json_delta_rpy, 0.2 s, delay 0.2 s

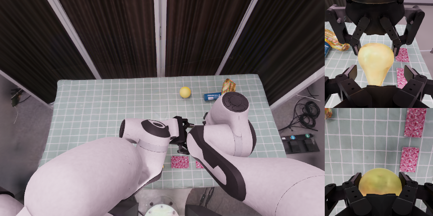R 412 -169 142, 0 0 -100, -99 -15 0, 67. L 395 -117 152, 12 -82 -56, -99 -15 0, 85. Camera 193 8 889, 41 3 -91, 7 -100 0

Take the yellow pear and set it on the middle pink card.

{"right": {"grip": 0.32}, "left": {"position": {"x": 0.2, "y": -0.3, "z": -0.1}}}
